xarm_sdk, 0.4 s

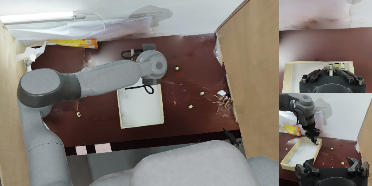R 125 -219 222, 85 13 -51, 14 -99 -2, 89. L 444 -77 23, 29 2 -96, -15 -99 -7, 9. Camera 123 16 1340, 16 -4 -99, -23 -97 0
right.set_servo_cartesian([125.0, -218.8, 222.2, -177.4, -59.5, 5.5])
right.set_gripper_position(850)
left.set_servo_cartesian([443.9, -76.7, 23.5, -175.9, -16.4, -10.0])
left.set_gripper_position(85)

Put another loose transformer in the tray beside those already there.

right.set_servo_cartesian([125.1, -218.9, 222.3, -177.4, -59.5, 5.5])
left.set_servo_cartesian([444.4, -86.6, 19.8, -176.0, -16.2, -9.7])
left.set_gripper_position(26)
